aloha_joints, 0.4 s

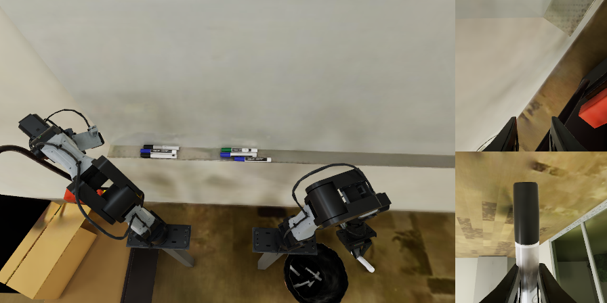R joints -70 93 32 -28 41 -89, -31 -447 -3, -61 -25 -75, 33 -94 4, 16. L joints 55 87 70 -44 12 112, 246 491 158, 45 26 -86, -75 -42 -51, 28. Camera -177 -42 965, 47 3 -88, 4 -100 -1
[0.954, 1.515, 1.219, -0.773, 0.218, 1.947, 0.28, -1.214, 1.616, 0.561, -0.483, 0.722, -1.549, 0.16]

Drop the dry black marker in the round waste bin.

[0.954, 1.515, 1.219, -0.773, 0.218, 1.947, 0.28, -1.207, 1.602, 0.556, -0.491, 0.750, -1.553, 0.11]
